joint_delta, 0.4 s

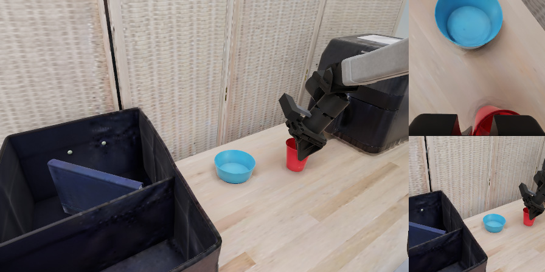R joints -23 109 81 -50 -26 -77, 373 -118 62, 33 33 -88, 82 -57 9, 8. Camera -9 461 491, 72 -48 -50, -54 -84 2

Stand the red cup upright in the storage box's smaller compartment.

R544446555402496531492
